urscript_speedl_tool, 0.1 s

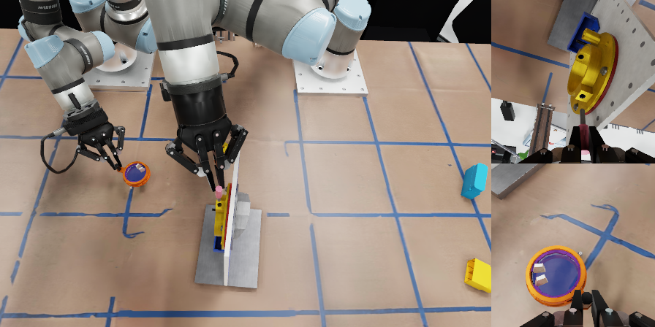R -299 749 409, 36 80 -48, -85 6 -53, 11. L -21 474 230, 19 82 -54, 94 1 35, 10. Camera 814, 5 87 49, 100 -6 0

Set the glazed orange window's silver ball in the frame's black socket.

speedl(in_tool([0.000, 0.000, 0.000, 0.02, 0.00, 1.20]), a=5) # right
rq_move(255) # right
speedl(in_tool([0.000, 0.000, 0.000, 0.00, 0.00, 0.00]), a=5) # left
rq_move(255) # left
